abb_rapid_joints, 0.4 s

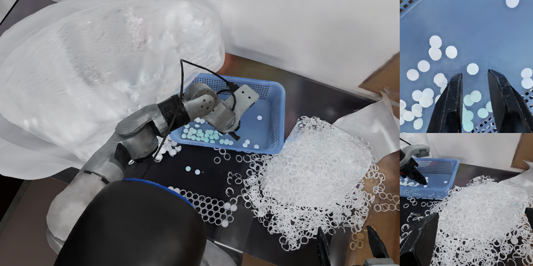R joints 18 -15 -71 -40 21 45 82, 163 -284 180, 89 35 -28, 36 -93 -1, 82. L joints -75 12 -49 42 -96 65 45, 348 -21 30, 31 -16 -94, -41 -91 2, 21. Camera 62 -41 753, 31 11 -94, 35 -94 0
T_ROB_R: MoveAbsJ [18.2,-14.9,-71.2,-39.6,20.6,45.3,81.9], vmax, fine, tool0;
T_ROB_R: g_MoveTo 82.2;
T_ROB_L: MoveAbsJ [-74.7,12.3,-49.0,41.7,-96.4,65.4,45.0], vmax, fine, tool0;
T_ROB_L: g_MoveTo 20.7;

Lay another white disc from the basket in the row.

T_ROB_L: MoveAbsJ [-73.7,9.7,-45.9,45.0,-87.7,65.9,40.6], vmax, fine, tool0;
T_ROB_L: g_MoveTo 21.0;
